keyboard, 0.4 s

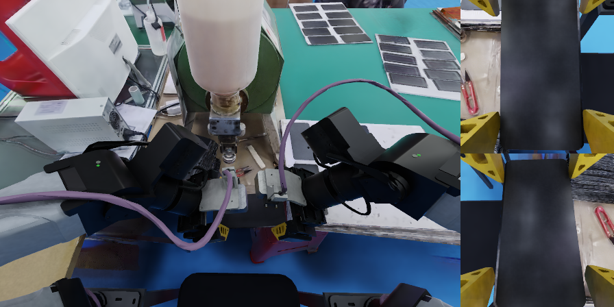R 88 401 127, -57 82 -1, -1 1 100, 78. L -19 410 124, 60 80 3, 3 2 -100, 71. Camera 561, -1 84 54, 100 1 0

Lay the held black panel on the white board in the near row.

R> x14 L> x4
